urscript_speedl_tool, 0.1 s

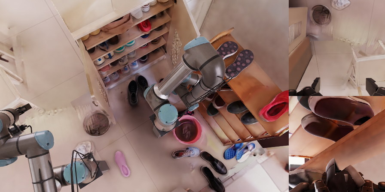R 508 1326 491, 88 48 -3, 15 -23 96, 56. L -620 993 233, -24 88 40, -86 0 -51, 87. Camera 1979, 0 95 30, 100 0 0

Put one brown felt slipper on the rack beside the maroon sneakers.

speedl(in_tool([-0.049, -0.027, 0.122, -0.15, -0.23, -0.53]), a=5) # right
rq_move(206) # right
speedl(in_tool([0.000, 0.000, 0.000, 0.00, 0.00, 0.00]), a=5) # left
rq_move(2) # left
